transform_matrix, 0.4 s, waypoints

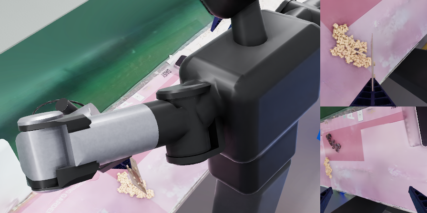R 333 -342 252, 20 57 -80, 0 -81 -58, 103. L 203 204 137, -5 -50 -87, -43 -78 47, 1. Camera -409 705 1162, 49 -51 -71, -72 -70 0
right matrix: 0.980 -0.002 0.197 0.333 -0.116 -0.814 0.569 -0.342 0.159 -0.580 -0.799 0.252; gripper: 0.103
left matrix: 0.904 -0.425 -0.047 0.203 -0.391 -0.775 -0.496 0.204 0.174 0.466 -0.867 0.137; gripper: 0.001

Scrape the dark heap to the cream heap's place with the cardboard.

right matrix: 0.981 -0.002 0.196 0.333 -0.115 -0.814 0.570 -0.342 0.158 -0.581 -0.798 0.252
left matrix: 0.609 -0.768 -0.201 0.167 -0.772 -0.514 -0.375 0.163 0.185 0.383 -0.905 0.118; gripper: 0.000
